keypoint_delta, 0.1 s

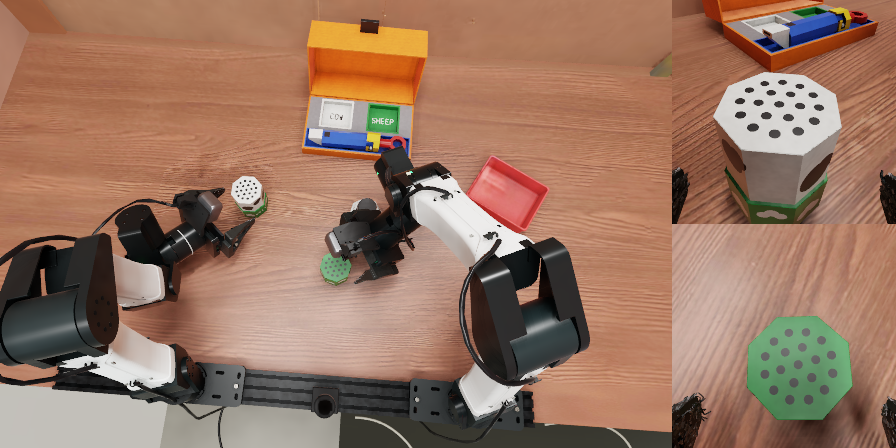R 33 750 181, -57 77 -29, -41 4 91, 86. L -194 756 285, 68 29 67, 70 -2 -71, 90. Camera 814, 1 95 32, 100 -1 0

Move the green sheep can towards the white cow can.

R508484510502509507494493514 L499491509504494498499488506
